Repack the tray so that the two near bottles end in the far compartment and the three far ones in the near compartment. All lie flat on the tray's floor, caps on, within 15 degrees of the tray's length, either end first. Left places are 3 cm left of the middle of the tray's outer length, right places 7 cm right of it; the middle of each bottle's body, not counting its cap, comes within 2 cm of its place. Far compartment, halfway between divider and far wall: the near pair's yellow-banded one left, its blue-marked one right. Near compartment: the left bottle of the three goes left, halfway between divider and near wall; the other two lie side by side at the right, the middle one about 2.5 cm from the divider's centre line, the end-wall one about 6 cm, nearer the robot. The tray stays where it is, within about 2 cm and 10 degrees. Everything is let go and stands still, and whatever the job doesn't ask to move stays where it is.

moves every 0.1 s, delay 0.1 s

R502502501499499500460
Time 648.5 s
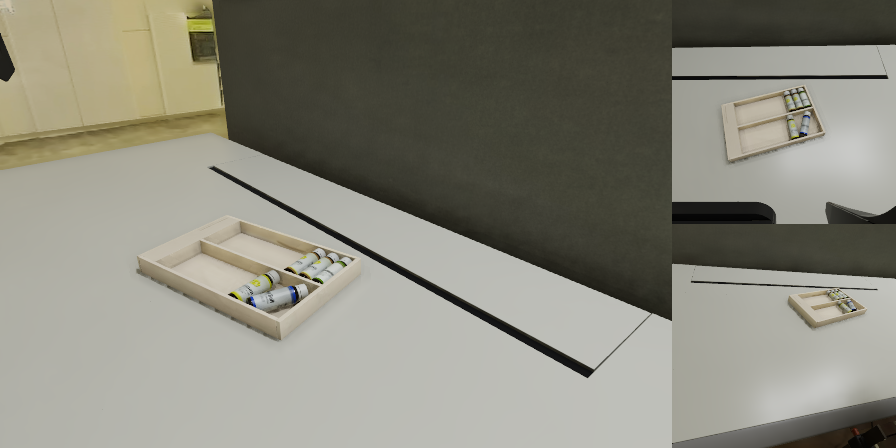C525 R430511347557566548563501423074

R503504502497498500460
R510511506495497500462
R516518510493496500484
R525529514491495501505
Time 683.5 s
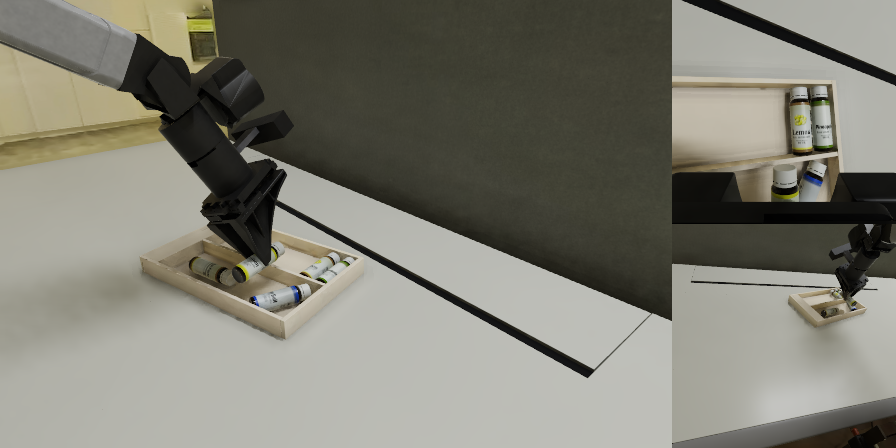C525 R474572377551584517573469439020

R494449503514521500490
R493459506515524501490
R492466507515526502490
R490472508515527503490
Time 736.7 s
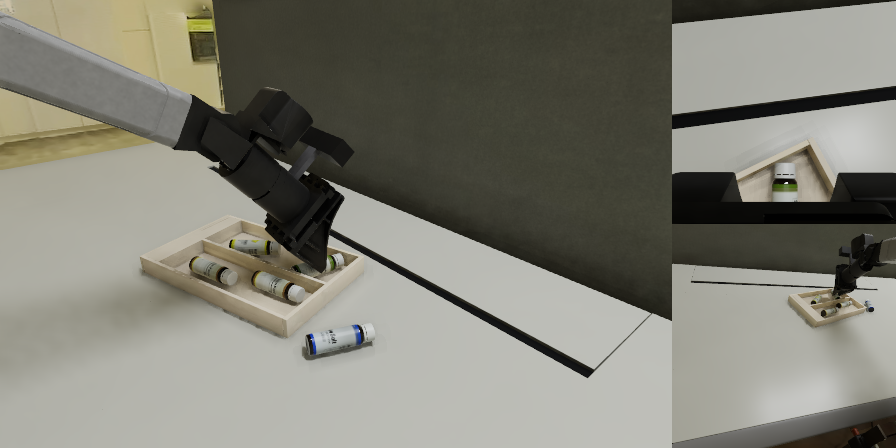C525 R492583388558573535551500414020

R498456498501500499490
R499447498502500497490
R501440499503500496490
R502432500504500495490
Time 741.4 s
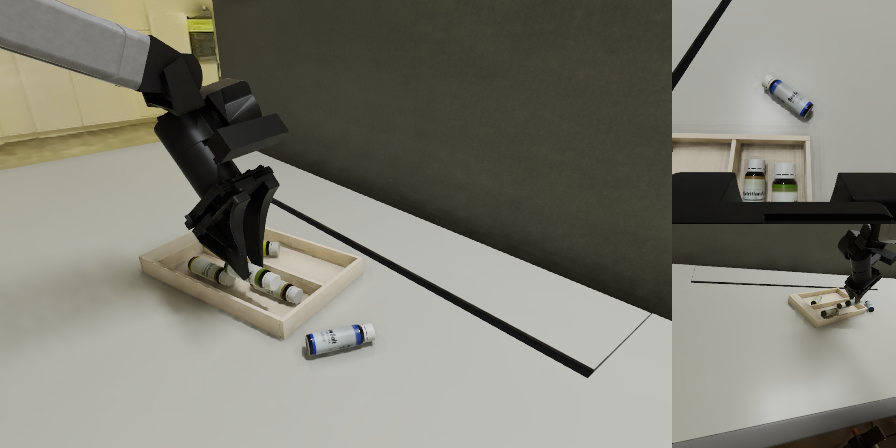C525 R473574369557573463445501416020

R501498502
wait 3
R503505496500501501490
R506509491499501502490
R506514491
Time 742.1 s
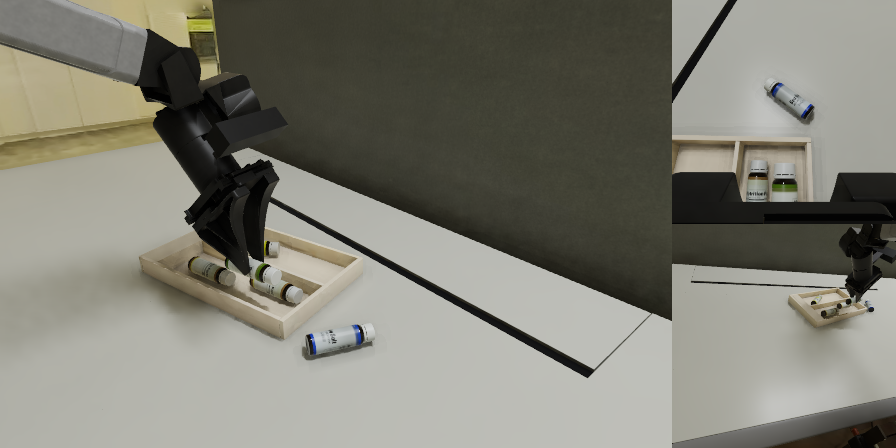C525 R473573369557573463445501416020

R506519492
R504524496
R502529499
R500533501498499502490
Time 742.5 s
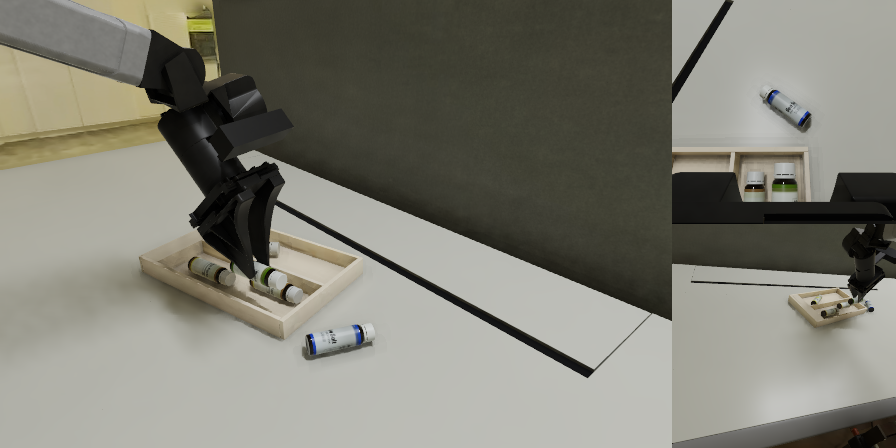C525 R476573367557573463443503418020

R499537500497499503490
R498537499497499504490
R498537498497499504490
R498534499497499504514
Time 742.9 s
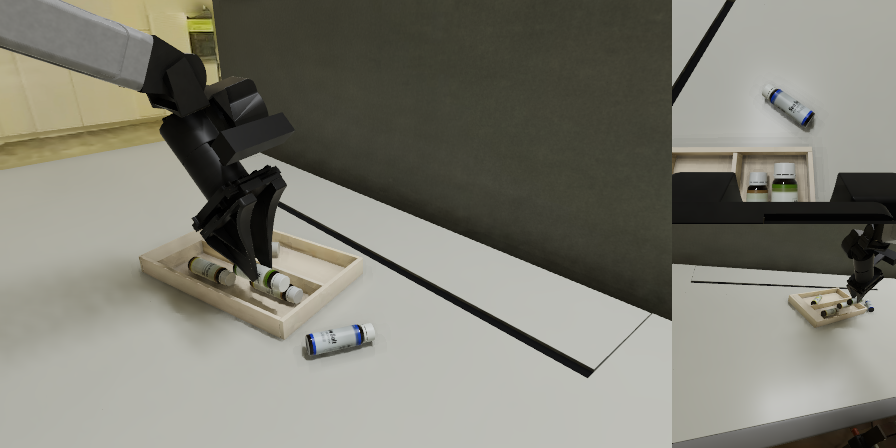C525 R476575367557573463443503418020

R498530499497499503511
R498530499497499503508
R498530499497499503495
R498530499497499503500
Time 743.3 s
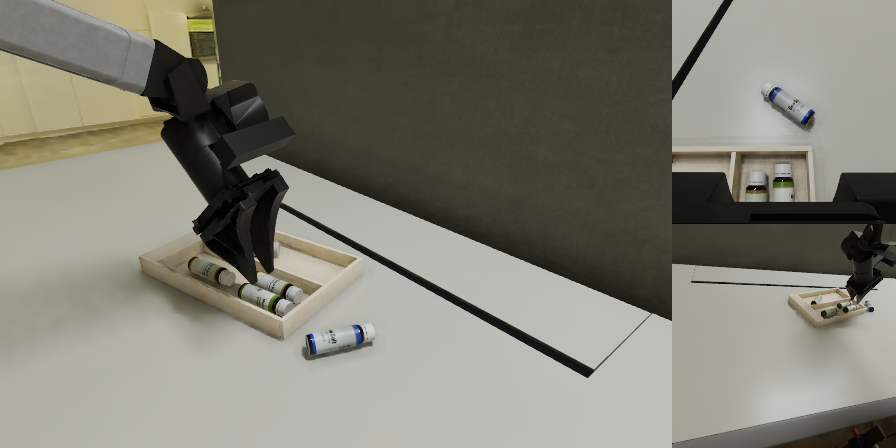C525 R476576367558573463443503418029

R497527498497499503500
R498519498498499503500
R500508500
R502492502501500499500
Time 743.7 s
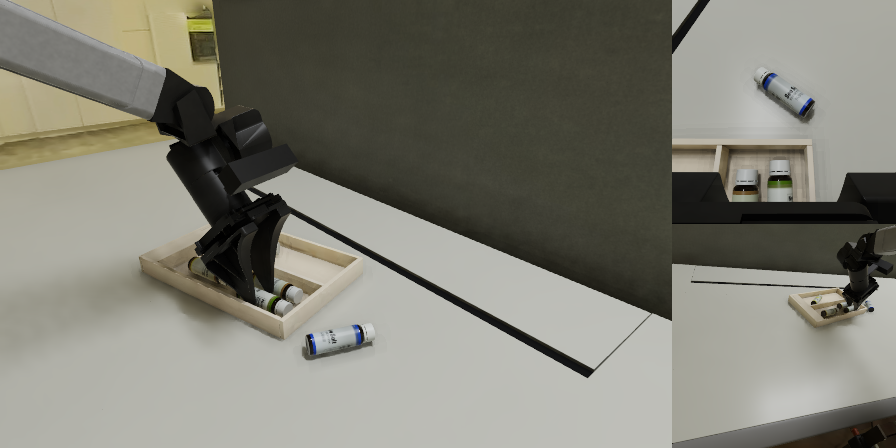C525 R475583366555574461444499417029

R504482505503500498500
R503475504503500498500
R502467503503500497500
R500461501
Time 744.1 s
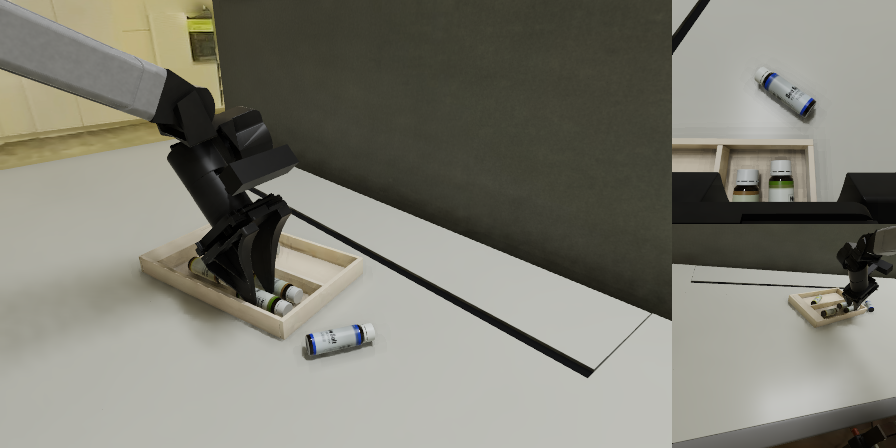C525 R475583367556574461444499417029

R498455498502500499500
R499444497503496500508
R500436497503492502508
R503440496505487506500
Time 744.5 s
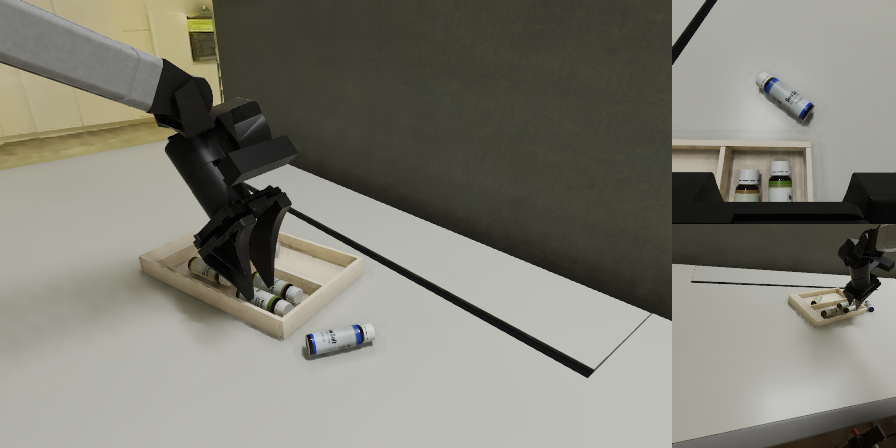C525 R476577367557574463446499416039

R504450491505483510500
R507465486505480514500
R509476485506478515500
R511478487509477513500
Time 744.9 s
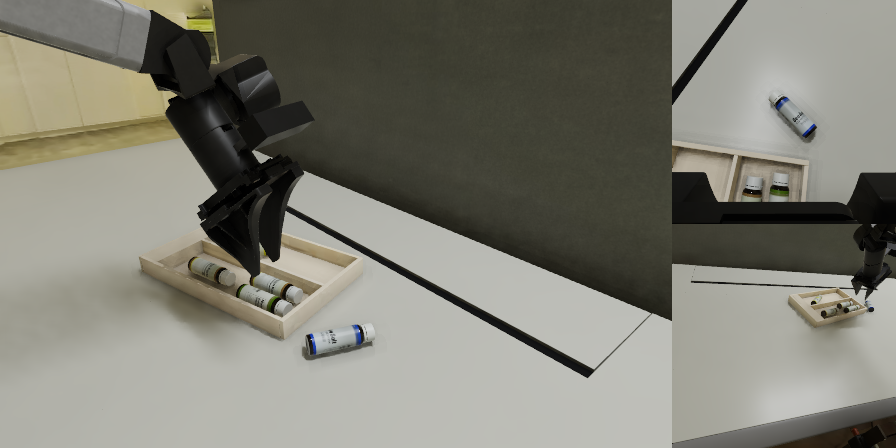C525 R479570362552581473460496409038

R514477490512476511500
R516474494515475508500
R518472496517475506500
R520470496518475503500
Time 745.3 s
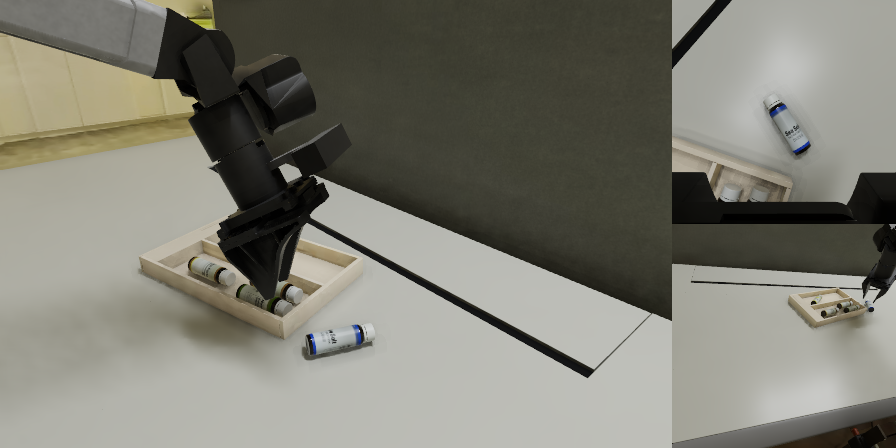C525 R483572354543590489478499402038

R521469497519475501500
R522472497519474498500
R521475498519475497500
R515477503515480496500
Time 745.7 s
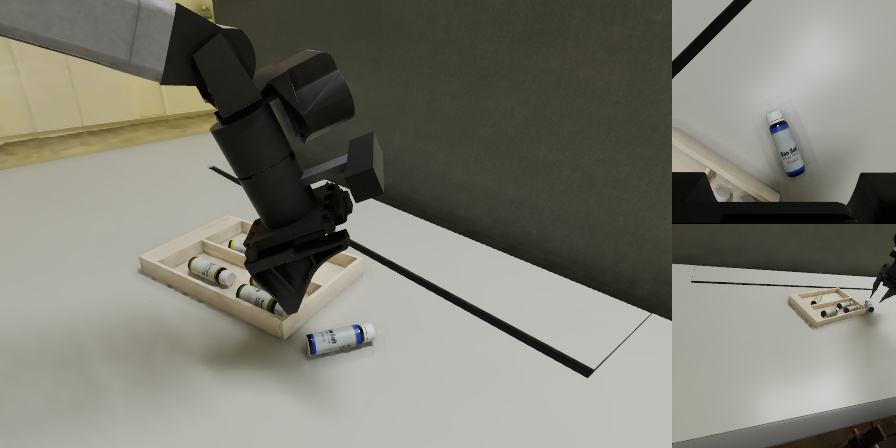C525 R489571348539592510497512401038

R512483505514481496500
R509488507512483496500
R508492507511484497500
R506495506509486498500
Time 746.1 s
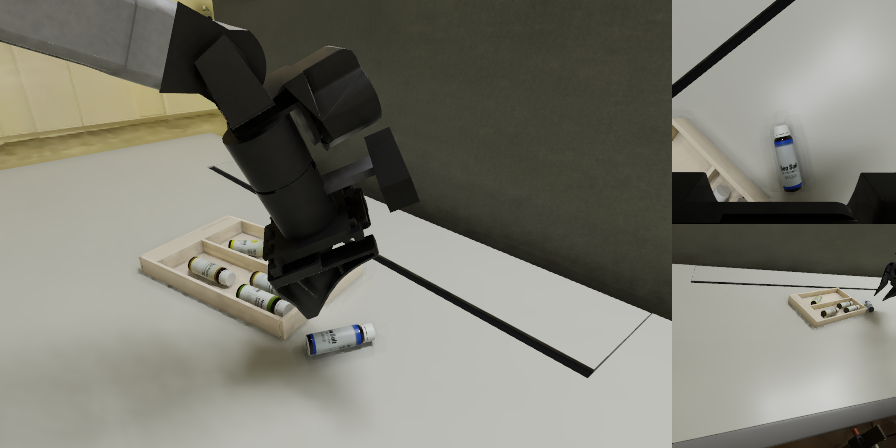C525 R493570348538589525513522403038

R505499503508489499500
R504503501507491499500
R502506501506492500500
R501508502505493500500
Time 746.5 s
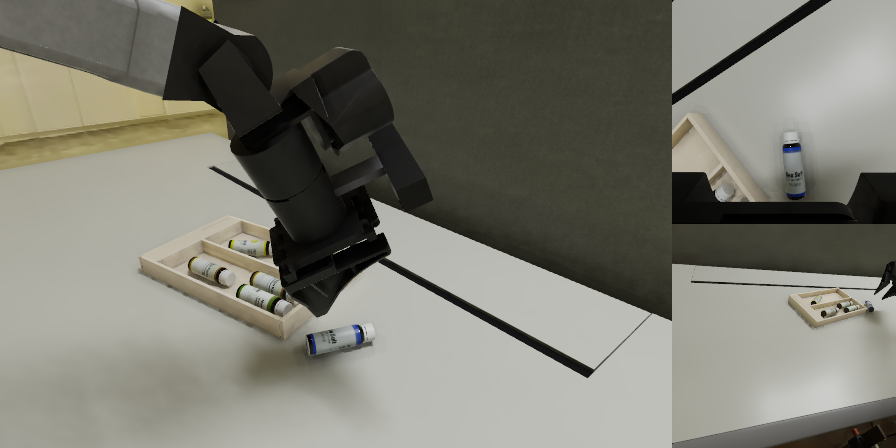C525 R495570347537587533521527406038

R500509502505493501500
R499507502504495501500
R499504502503496501500
R500500502503498500500
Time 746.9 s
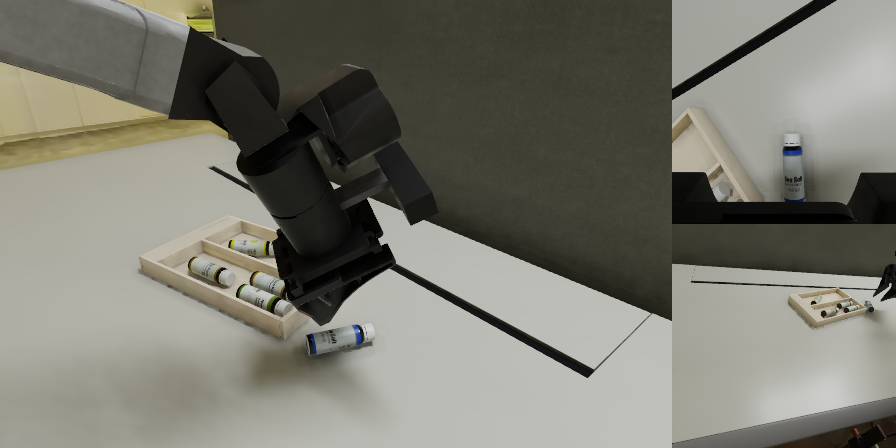C525 R495573347535586536525528408038

R500498502503498500500
R500498502503499500500
hold
hold
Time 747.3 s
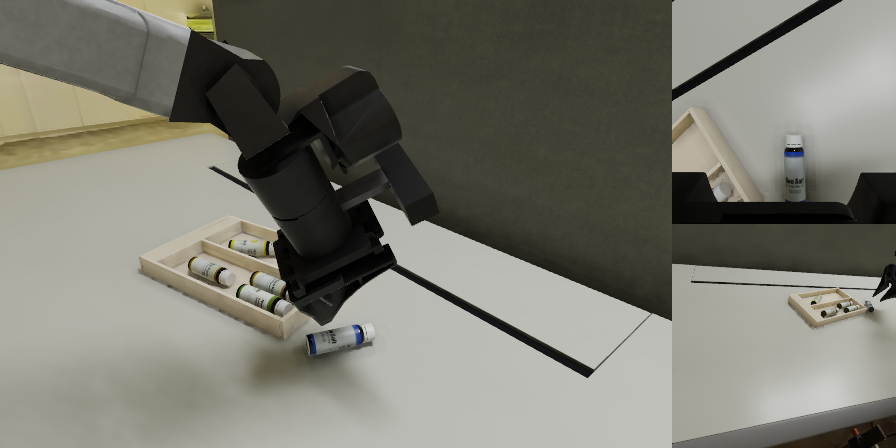C525 R495572348535585538527530408038

hold
hold
hold
hold
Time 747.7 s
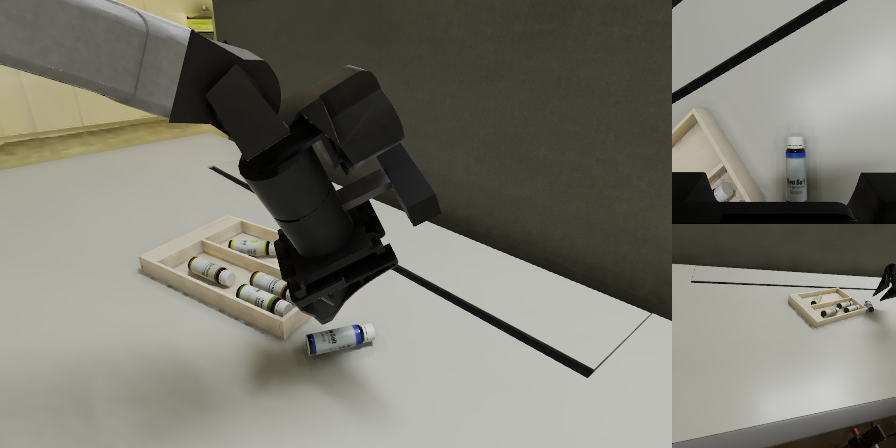C525 R495572348535585539527531409038

R498501500
R498501499
hold
hold
R500498500
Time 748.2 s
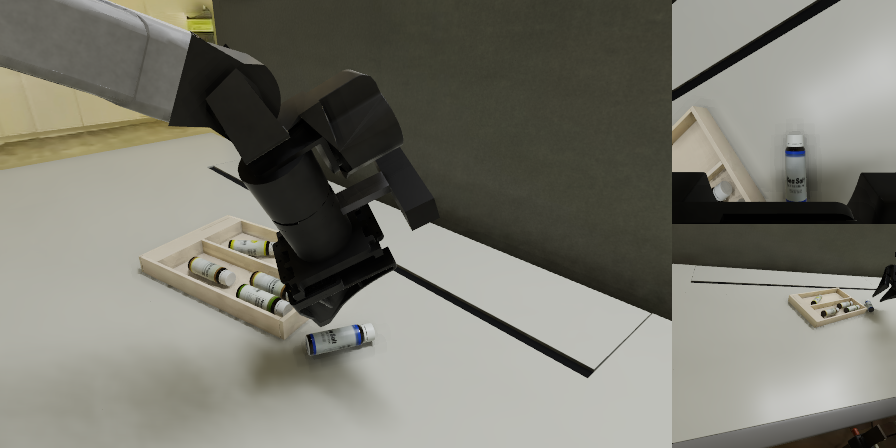C525 R494573348534585539527531409038

R501497500
R501497500
R501497500
R501498500
R501497500
R501498500
R501498500
R501498500
R501497500
R504508503500500499500
R507516506501499498500
R509521507501499497500
R510526508501499497500
R509529507501499497500
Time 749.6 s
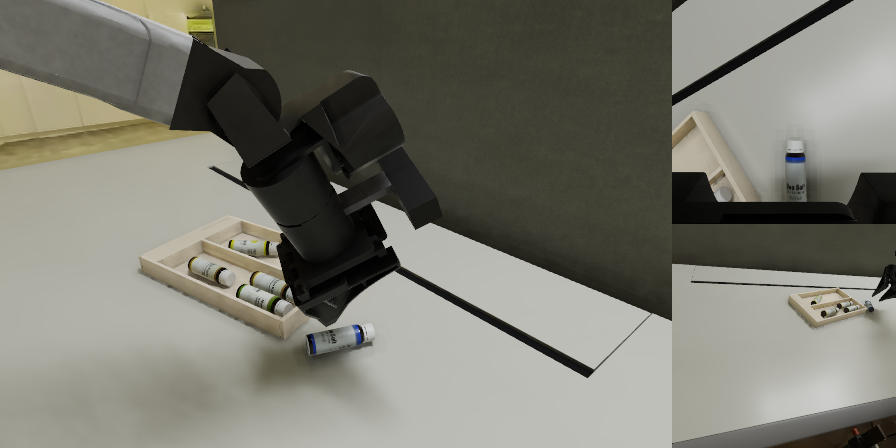C525 R497574348537584540528531409038

R508528505
R507525504
R504524504500499499500
R504522504
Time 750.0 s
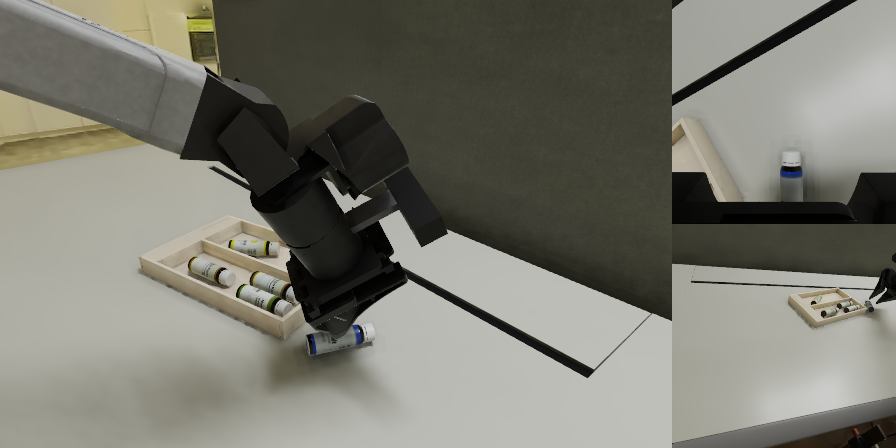C525 R498579349539583540528531409038

R504520504
R504521504
R502520503
R501517503
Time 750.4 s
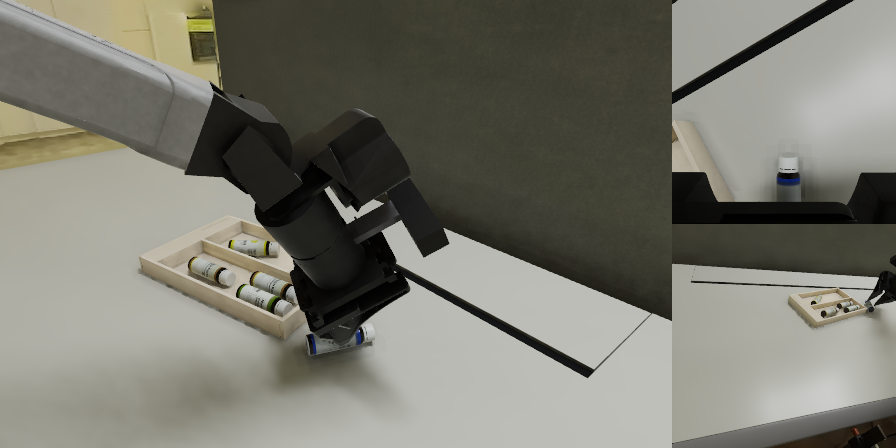C525 R499582349539583540528531409038

R502513503
R503510503
R503509503
R501509502
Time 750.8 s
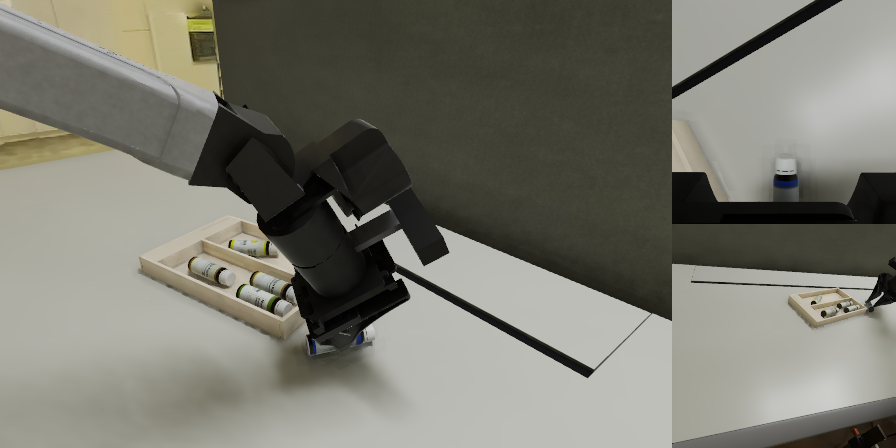C525 R500583349539583541528531409038

R500506502
R500503502
hold
hold
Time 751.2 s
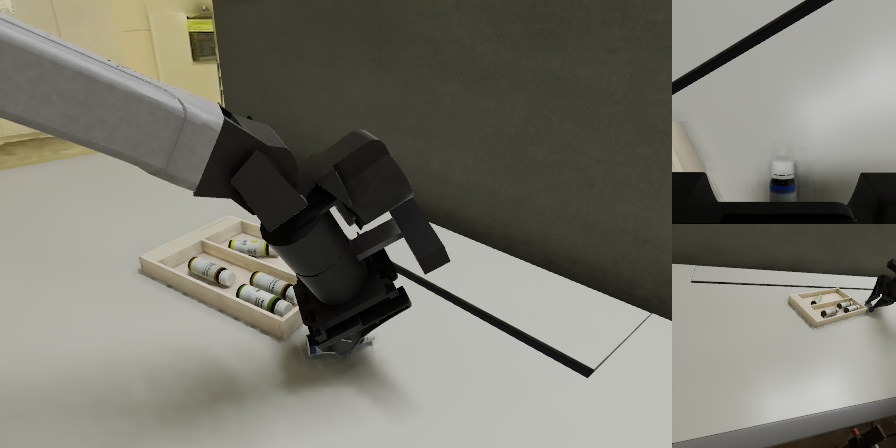C525 R500585349539583540529531409038

hold
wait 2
R499500501500500499472
R499500501500500499472
R499500500500500500485
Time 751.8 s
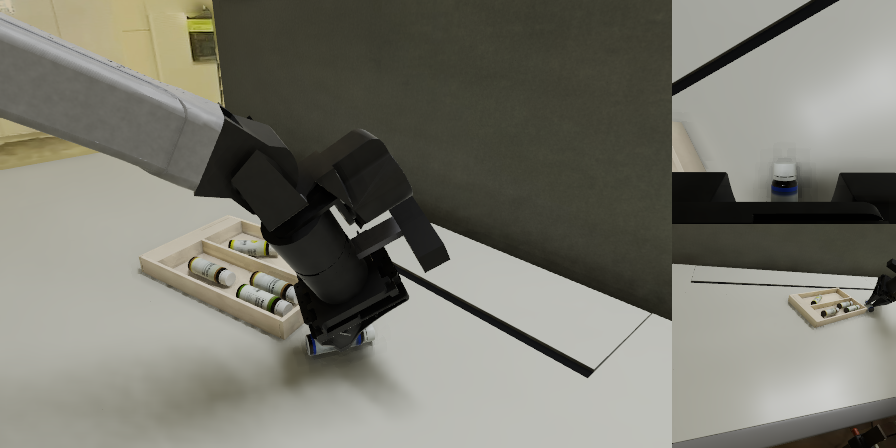C525 R500585350540582541530531410020

R497501498500501501491
R497502497500501501491
R497502498500501501491
R498492498500501500490
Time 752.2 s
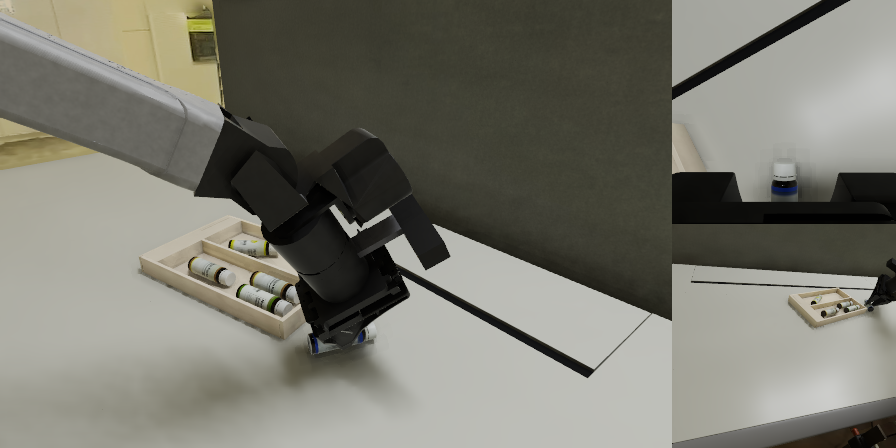C525 R501585351540581542530531410020

R499482498
R498473497500501499490
R498463497
R499454498500501497490
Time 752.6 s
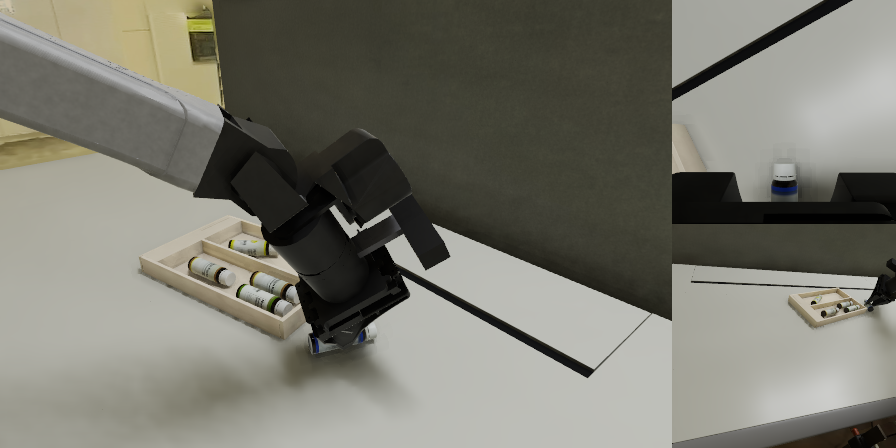C525 R500585351540582542530531410020

R501445498501501496490
R504439499502501494490
R505439500502501493490
R503437501502505495490
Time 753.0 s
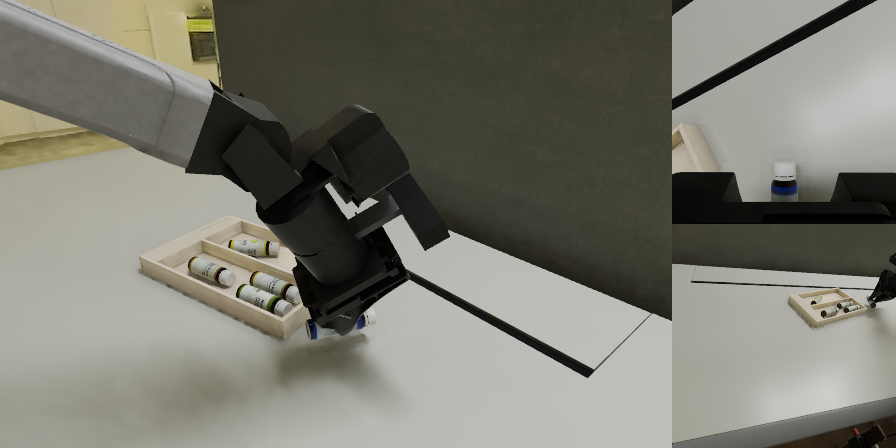C525 R501577351543580542531531410020

R499437502502509497490
R494444507501516501490
R491449514501522503490
R488458523501526504490
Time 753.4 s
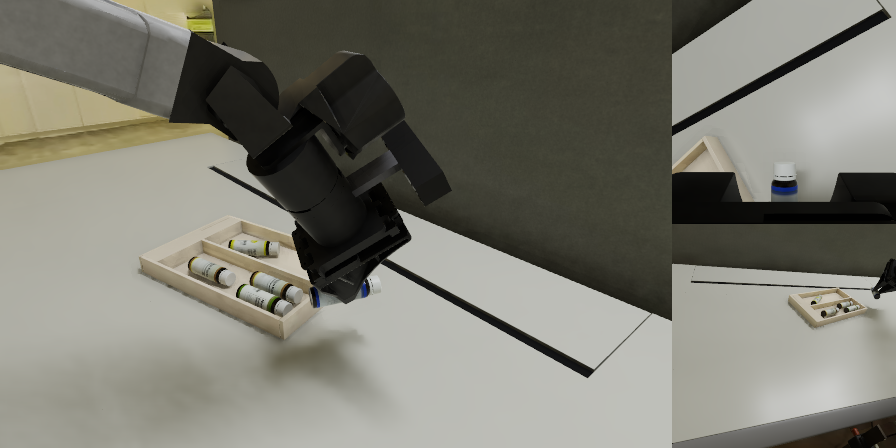C525 R501568353547580538523531408020

R486464529502528504490
R486465533502529503490
R487464534502531501490
R489463533503532499490
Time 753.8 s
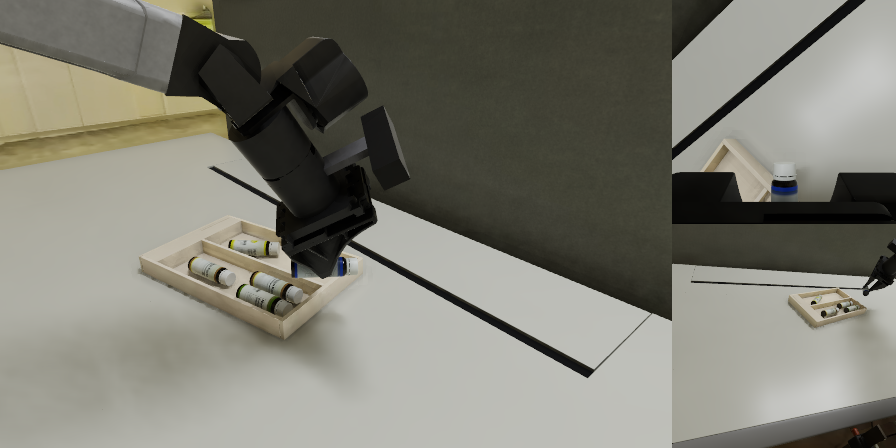C525 R494569365547584527501530405020

R491462533504533496490
R492469532505533495490
R494473530505532495490
R499474519505526495490
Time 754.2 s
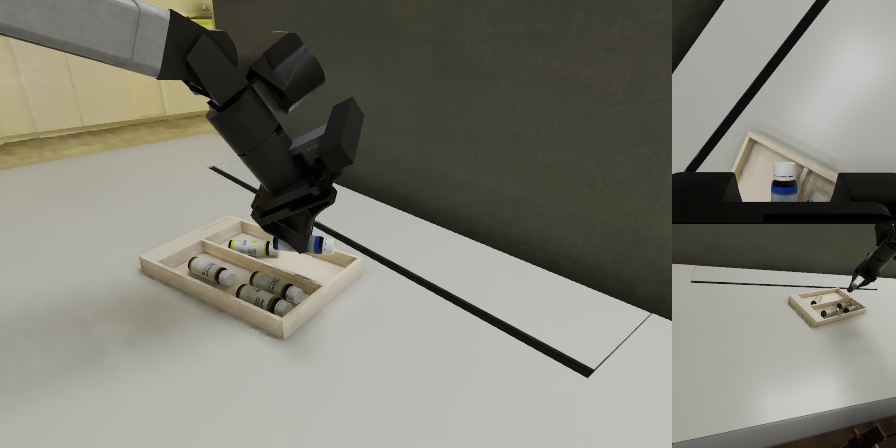C525 R487567378553583516479531407020

R503483513505524495490
R503497506504523497490
R503504503503522498490
R503507502502519499490
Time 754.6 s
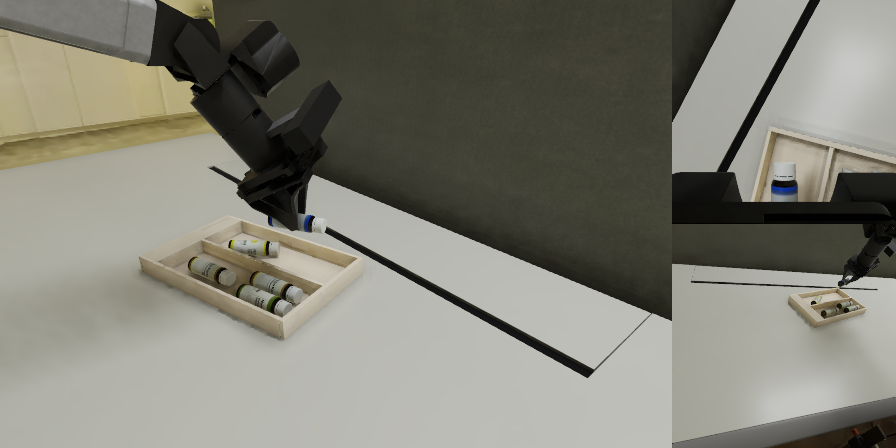C525 R487565384559580509464536414020

R501511503502515499490
R500509503502512500490
R500506502501510499490
R502507500501510499490
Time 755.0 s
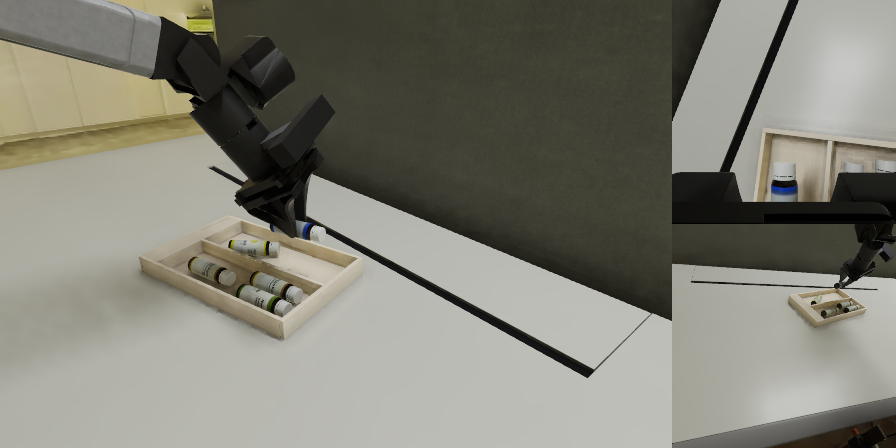C525 R486568386560580505456538418020

R502508499501509500490
R502509500501509500490
R502508500501508500490
R503504500501507499490
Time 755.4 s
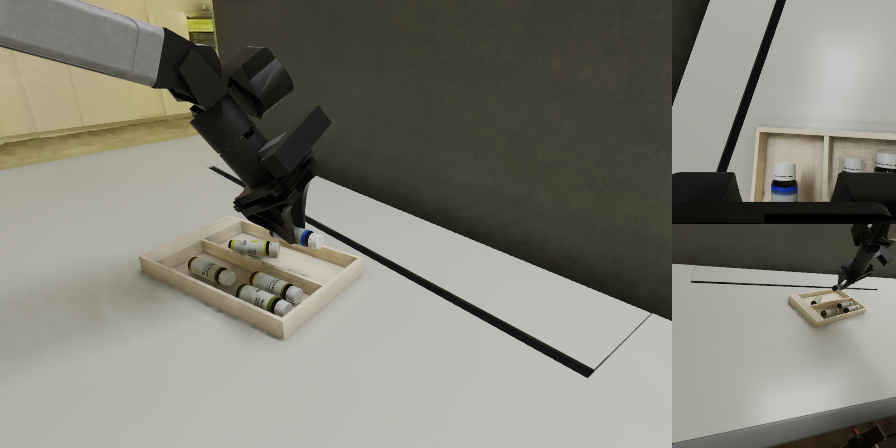C525 R485572386559580502452537421020

R503498501501505498490
R504495500501505498490
R504495500501504498490
R504495500501504498490
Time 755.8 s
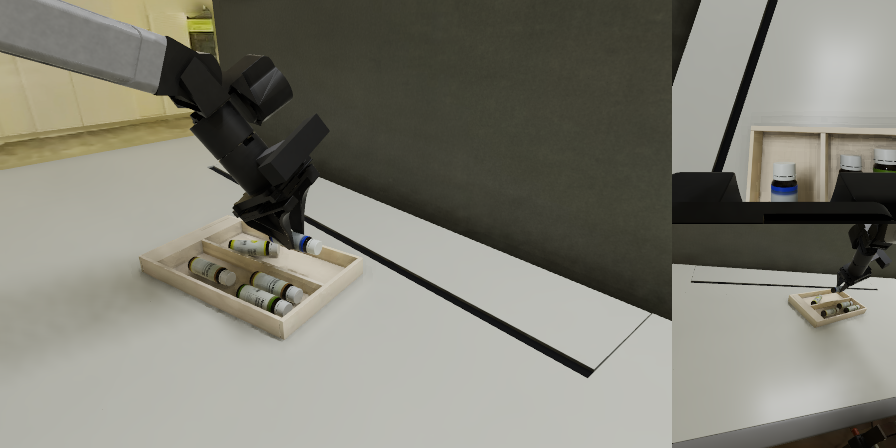C525 R485573387559580501451537421020

R504495500501504498490
R504495500501503499490
R503495501
R502496501
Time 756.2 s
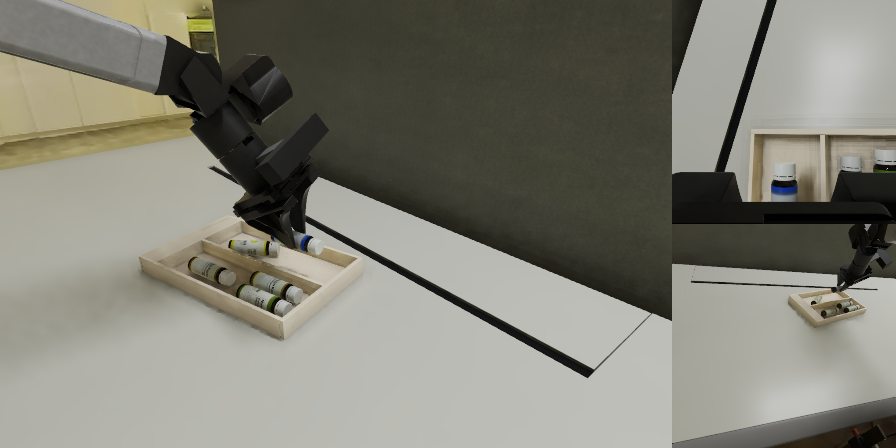C525 R486572387561579500449539423020

hold
R497504497
R497505497
R498504498
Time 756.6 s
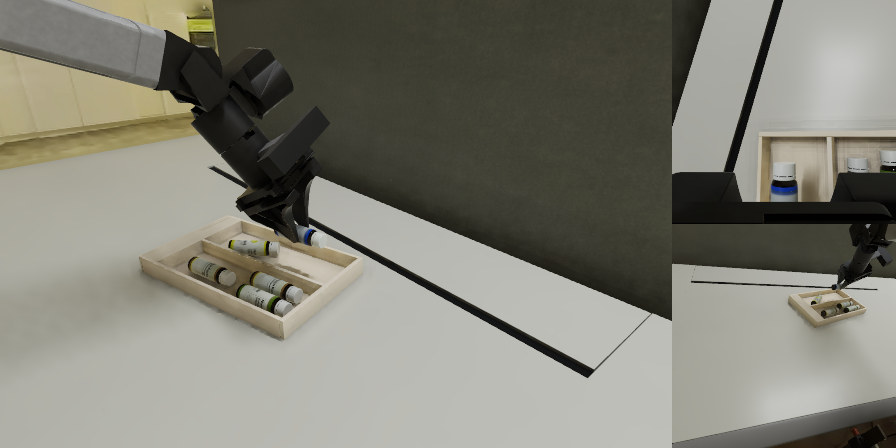C525 R487571387561579500449540424020

R498503498
hold
hold
hold
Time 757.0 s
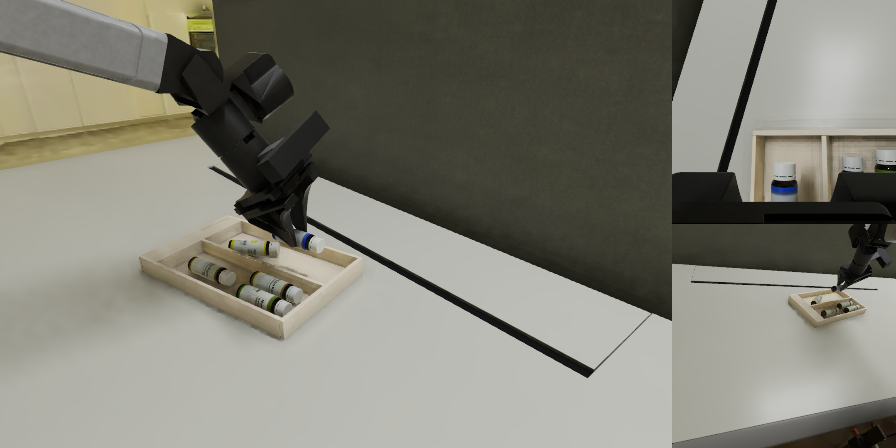C525 R486572387560580500448538423020

hold
R504506499
R508513498
R508517498
R508520500
R509517501
R511513503502500497490
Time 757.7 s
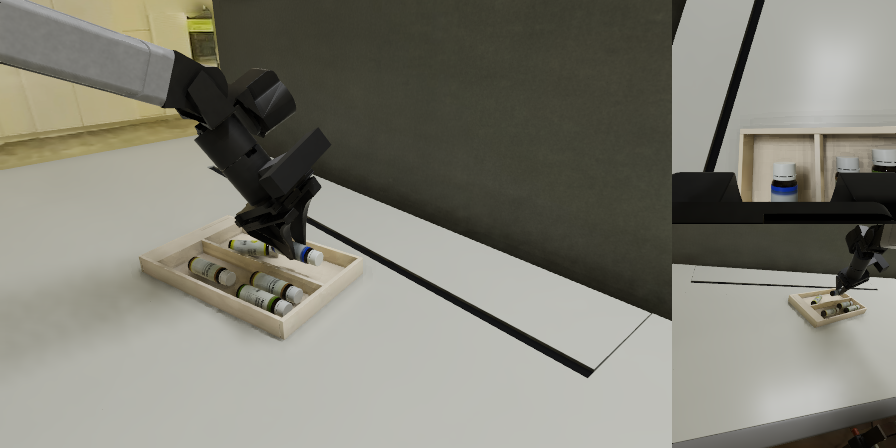C525 R485578386558582498447535422020

R512511504503500496490
R512511504503500496490
R512507504503500496490
R511505503502500497490
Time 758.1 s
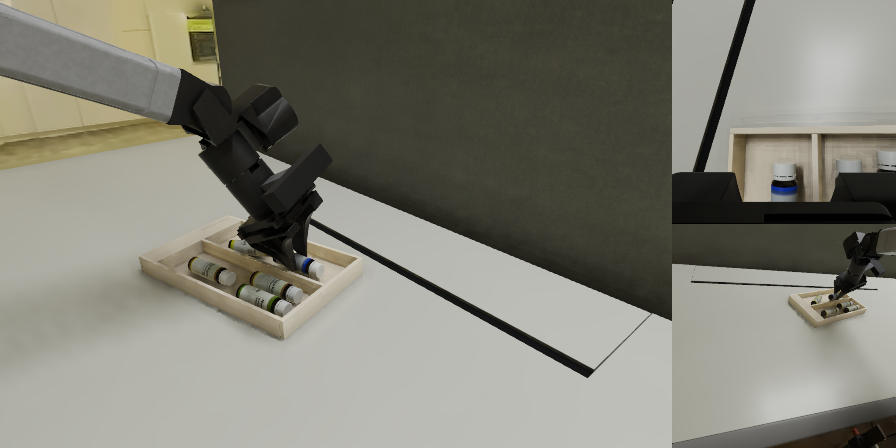C525 R486582387558581498448536423020

R510503502502500497514
R510500502502500497511
R510497502503500496508
R507499499501500498495
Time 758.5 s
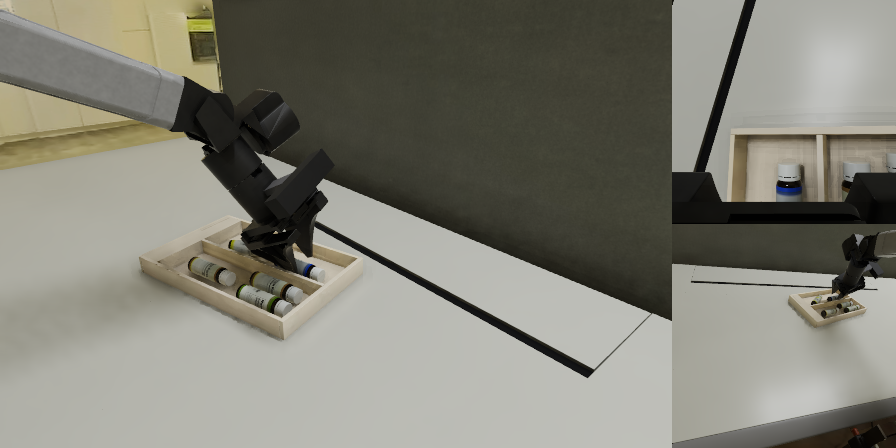C525 R487583387559581499448537423027

R506500499
R504501498
R502501499
hold
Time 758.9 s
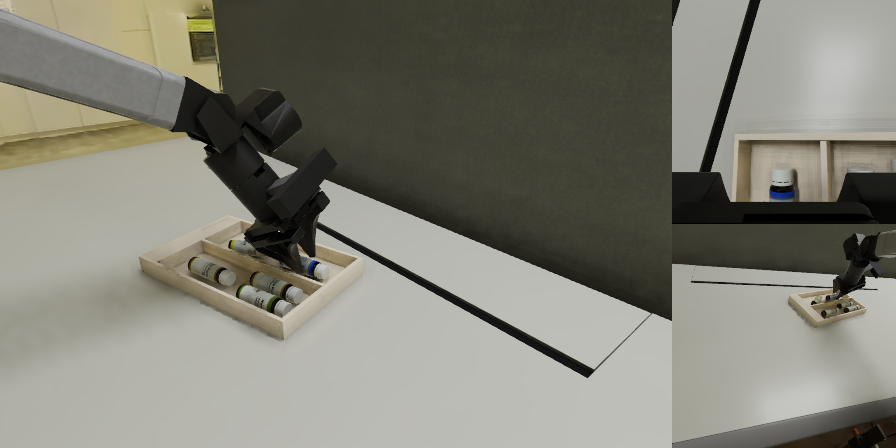C525 R488582387560580499448539424029

R500494501500499499500
R501485502501499498500
R500477501
R499470500
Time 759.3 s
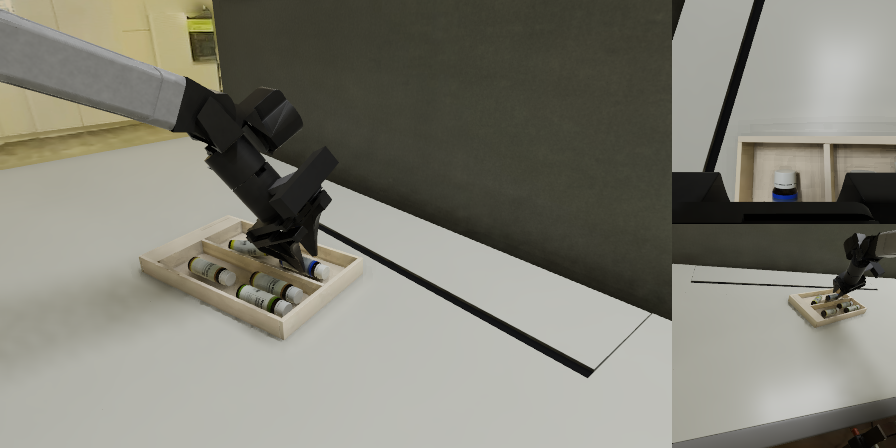C525 R489582387561579500449539424029

R497463499
R496456497
R492440497
R490425497
R480420497
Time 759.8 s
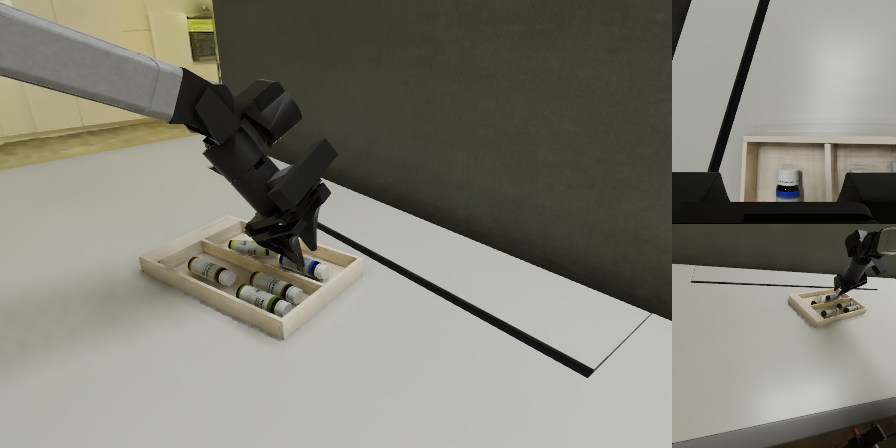C525 R488576387561579500449539423029

R472421498
R461438498501501499540
R449458501500500501540
R442477504500501502531
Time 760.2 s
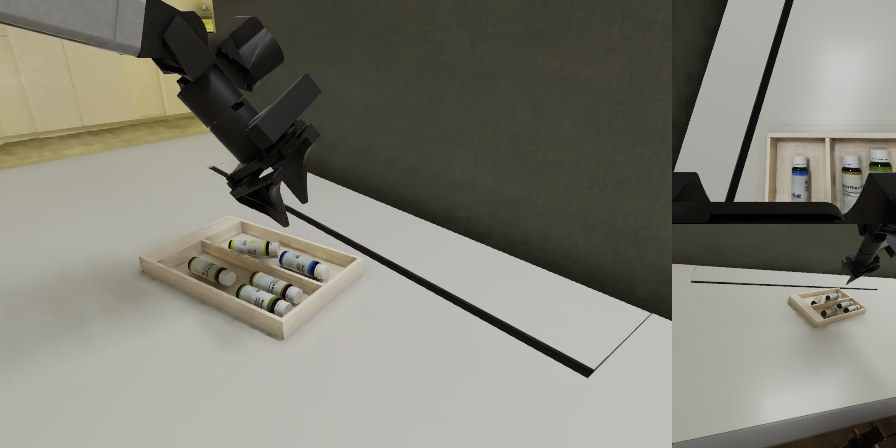C525 R481560385562578500450540423064

R444485507501501501509
R460484506503502498500
R467473507505503496500
R474463508507504494500
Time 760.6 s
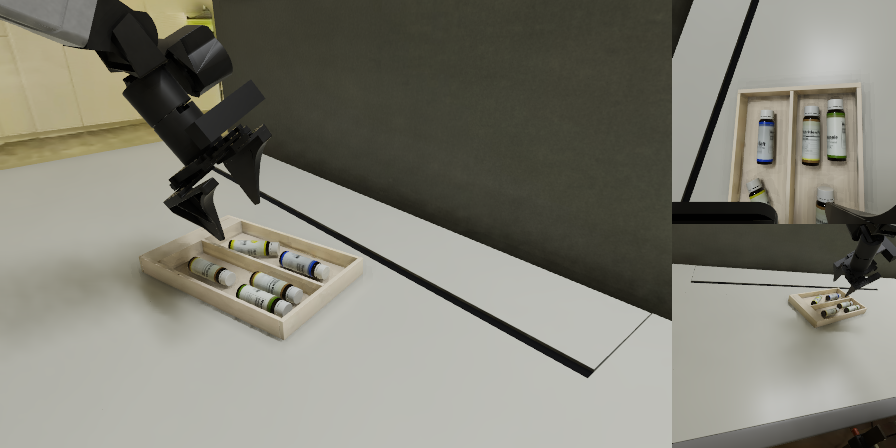C525 R464565386557582497450532419073

R475458508508504494500
R481460509508504494500
R482465509507503495500
R483472506505503496500
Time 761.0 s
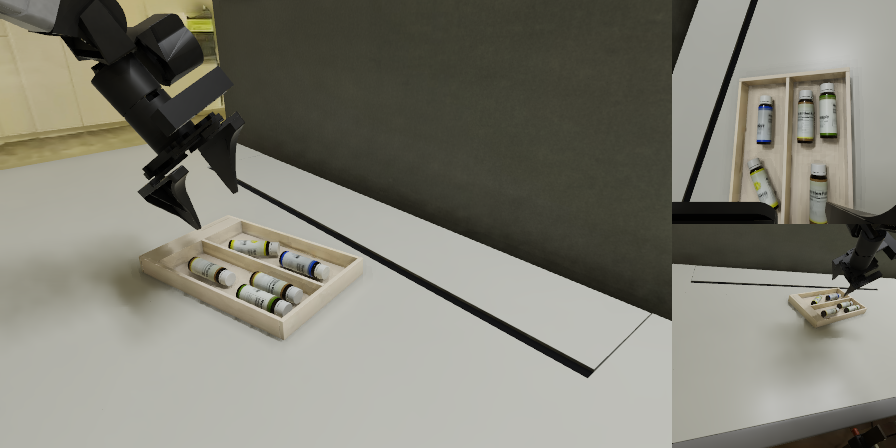C525 R458559388560580499450536421073

R482476503504503497500
R483476502504503497500
R484474502504503497500
R488473502505503497500
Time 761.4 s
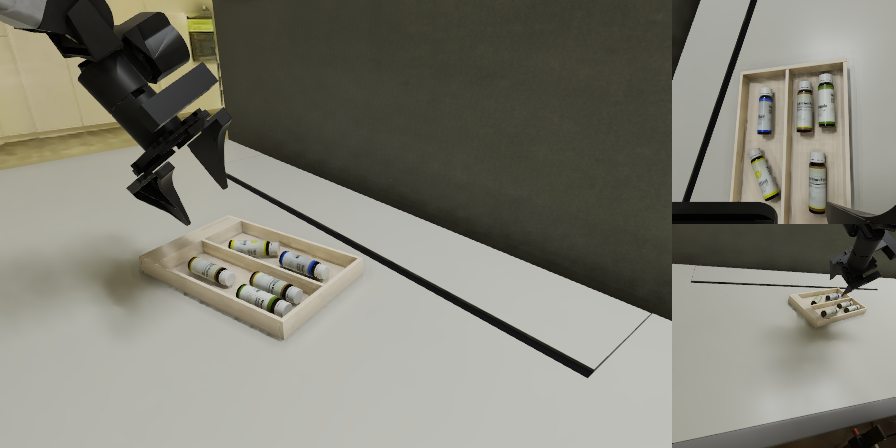C525 R454559389560580498450536421073

R488473501505503497500
R487474500504502498500
R486475500504502498500
R486475501504502498500
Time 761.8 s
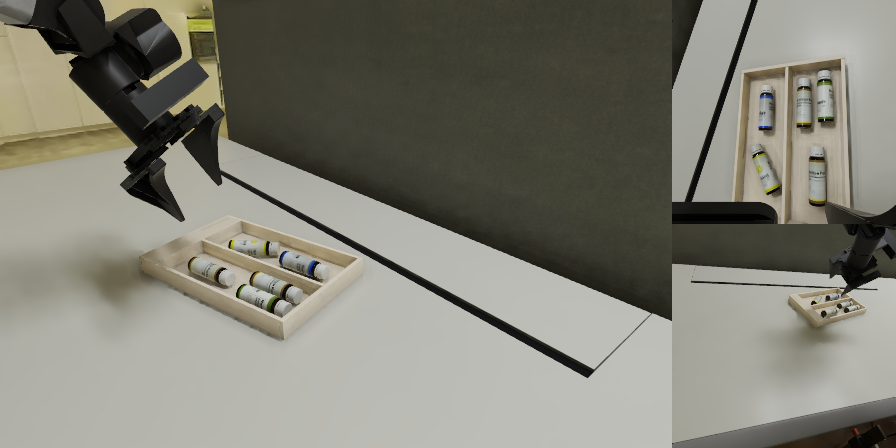C525 R453558389561579499450537422073

R487476500503502498500
R490477499503502498500
R491478498503502499500
R492478497503502499500
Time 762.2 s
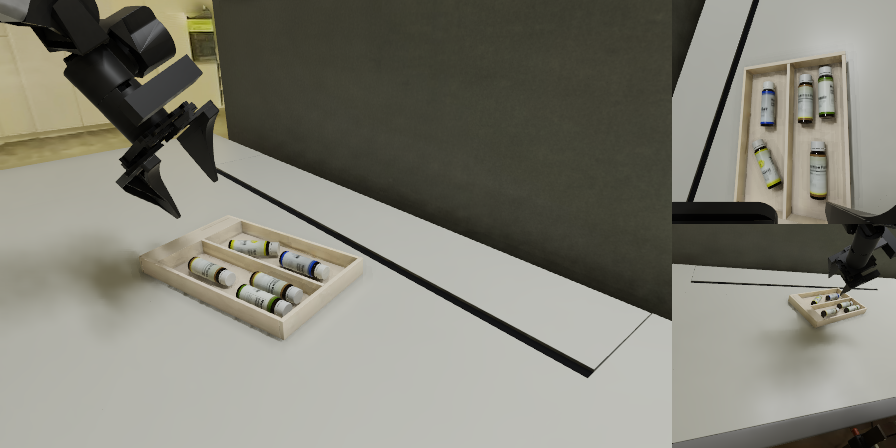C525 R452558390561579499450538422073

R492478497503502499500
R492478497503502499500
R493480497
R494486498
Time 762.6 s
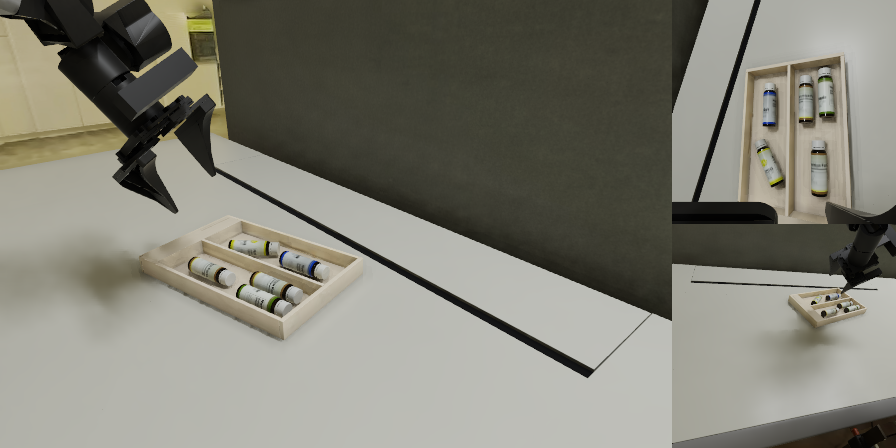C525 R451553390562578501449541424073

R496496497
R497505496
R498508496497500502500
R499505498
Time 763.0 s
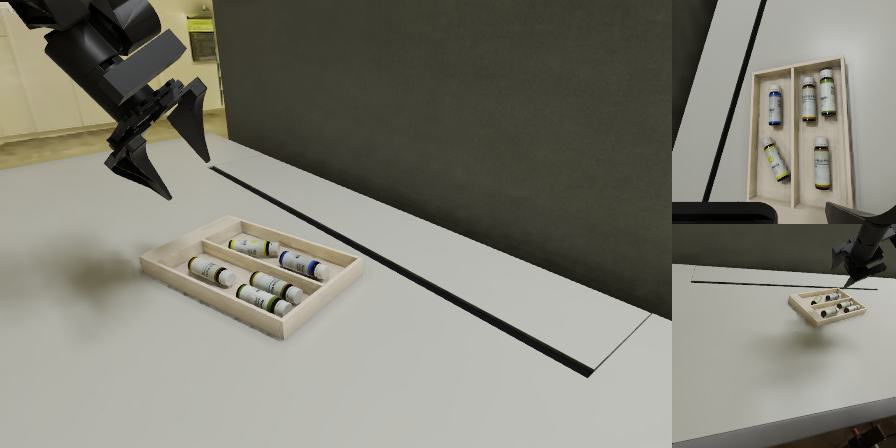C525 R449551389562578501449541424073

R501503500
R502502502
R502502502
R503501502
